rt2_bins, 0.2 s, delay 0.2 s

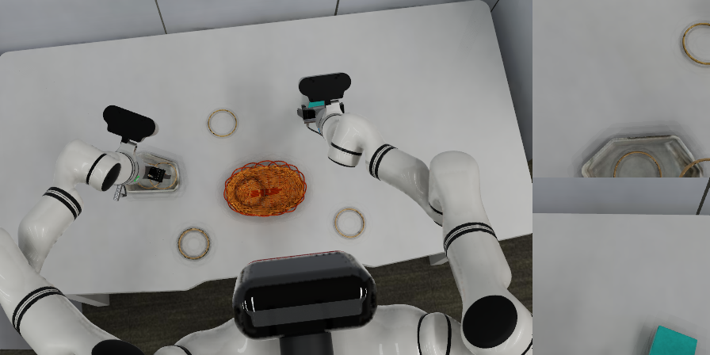R 518 -129 69, 54 1 -84, 2 -100 1, 61. L 409 245 106, 25 -12 -96, -43 -90 0, 2. Camera 17 49 1366, 27 -3 -96, -12 -99 0

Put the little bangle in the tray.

0 132 126 125 127 122 127 0 132 132 121 128 128 131 255
